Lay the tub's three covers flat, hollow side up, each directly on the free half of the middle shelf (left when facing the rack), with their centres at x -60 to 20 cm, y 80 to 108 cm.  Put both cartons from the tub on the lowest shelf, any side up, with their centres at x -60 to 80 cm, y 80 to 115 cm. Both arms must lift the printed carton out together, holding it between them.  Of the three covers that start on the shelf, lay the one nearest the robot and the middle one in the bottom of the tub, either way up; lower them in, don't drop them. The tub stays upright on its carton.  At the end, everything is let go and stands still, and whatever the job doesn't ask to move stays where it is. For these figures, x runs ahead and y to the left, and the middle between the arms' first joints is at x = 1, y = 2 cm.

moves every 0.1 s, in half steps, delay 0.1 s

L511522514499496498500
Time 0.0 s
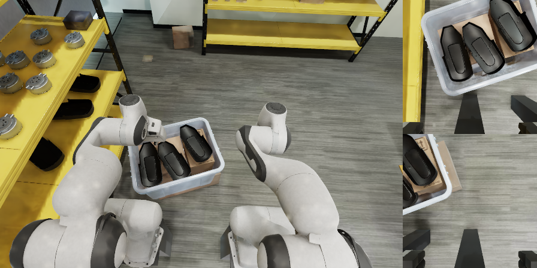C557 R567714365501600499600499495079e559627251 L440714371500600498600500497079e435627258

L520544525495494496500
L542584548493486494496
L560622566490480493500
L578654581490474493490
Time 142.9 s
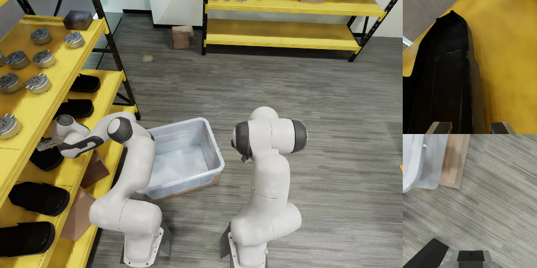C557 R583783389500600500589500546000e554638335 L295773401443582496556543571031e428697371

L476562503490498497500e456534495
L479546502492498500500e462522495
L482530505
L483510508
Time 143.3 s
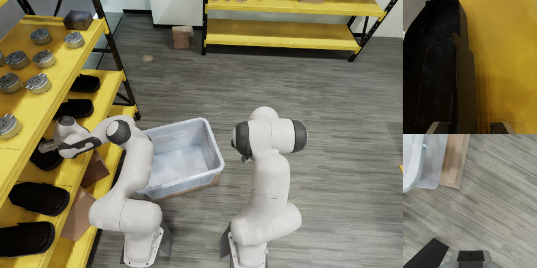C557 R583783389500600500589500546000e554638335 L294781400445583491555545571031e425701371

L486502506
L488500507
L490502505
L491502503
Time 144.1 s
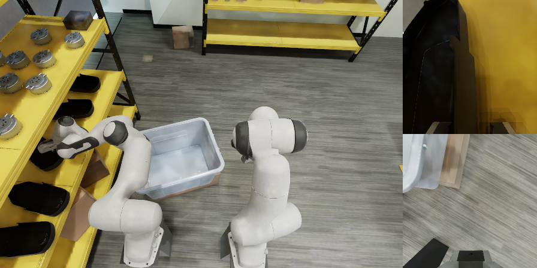C557 R583783389500600500589500546000e554638335 L292782401444582491555545570031e422702370

hold
hold
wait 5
L502498501501500498469
L502498501501500498469
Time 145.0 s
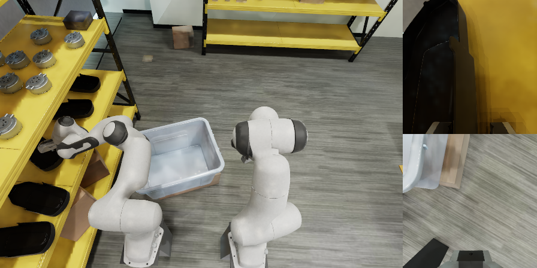C557 R583783389500600500589500546000e554638335 L292782401444582491555545570024e422702370

L502498501501500498483
L500496500500500500495
L500496500500500500495
L500494500500500500495
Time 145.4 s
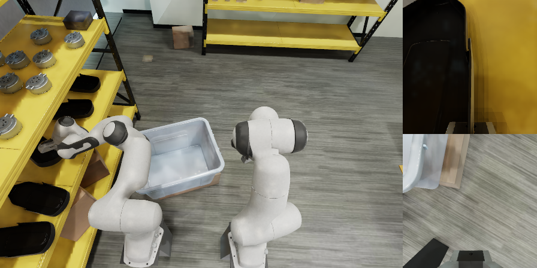C557 R583783389500600500589500546000e554638335 L292782401444582491555545570005e422702370

L502488499502502501495
L502480499503502503495
L512464501507502510495
L523450500508500515495
L548444508509490519495
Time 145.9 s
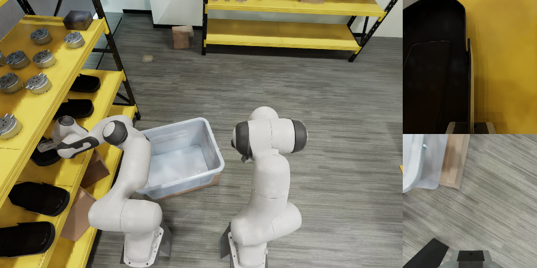C557 R583783389500600500589500546000e554638335 L291780402442581493554546570005e424701371

L571444513506480521495e596488507
L585452517504470522495e611508506
L589460518500466521495
L586472513498462520495
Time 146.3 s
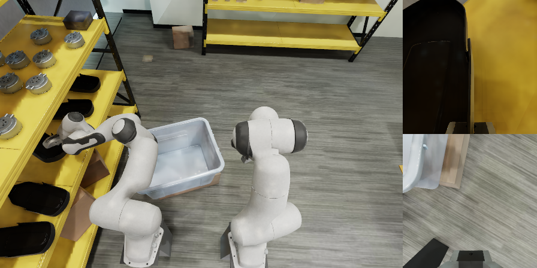C557 R583783389500600500589500546000e554638335 L300773406436576490543547577005e433700371

L579478509494460521495
L577486508492458527495e589558489
L576492510491456531495e579556486
L583496510492456533495
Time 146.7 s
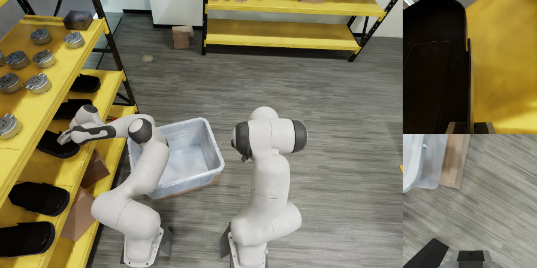C557 R583783389500600500589500546000e554638335 L315771410435572476523549584005e448702371

L588498507494456536495
L592498506494458540495e573554478
L596500507495460544495e569550477
L602508507499464548495
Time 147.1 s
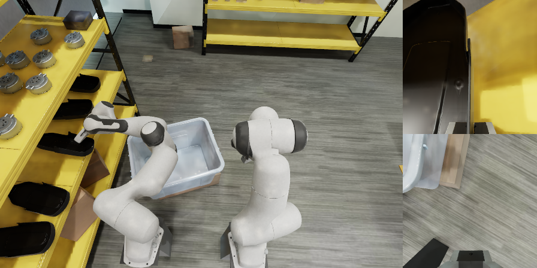C557 R583783389500600500589500546000e554638335 L330772411433562459496552585005e459706368

L605514504501464546495
L608520501504468551495e566550467
L609524499503472555495e560550466
L613534500506478556495
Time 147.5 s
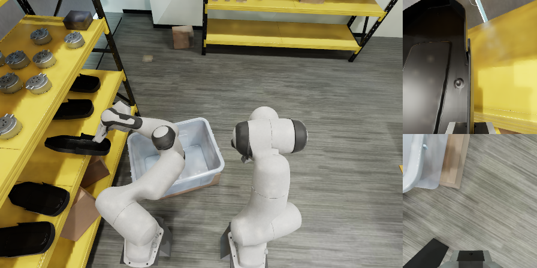C557 R583783389500600500589500546000e554638335 L348774412431549447469546583005e469710364

L617542499511480553495
L618552501513486554495e554552459
L618560503515492556495e547552462
L620576510520500552495
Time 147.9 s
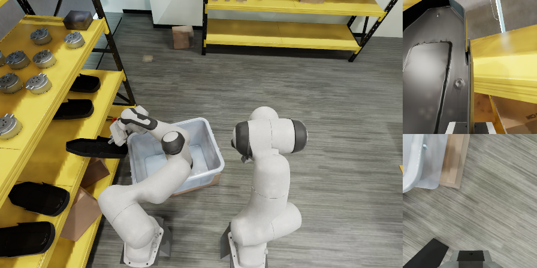C557 R583783389500600500589500546000e554638335 L367781412427536443451530582005e478714359

L623586515523504549495
L621592521527510543495e533558460
L620598525527516541495e526560462
L623606528528522531495
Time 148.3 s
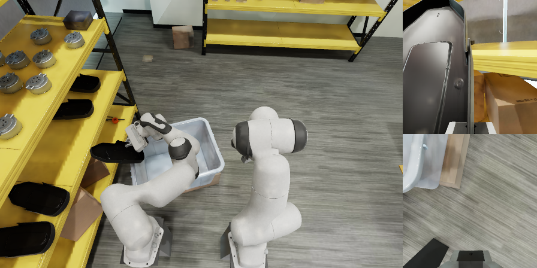C557 R583783389500600500589500546000e554638335 L388794415419528449448507585005e485719353

L625604528529524521495
L628594527529526508495e529524467
L632588526530530498495e532502470
L641574516528528475495
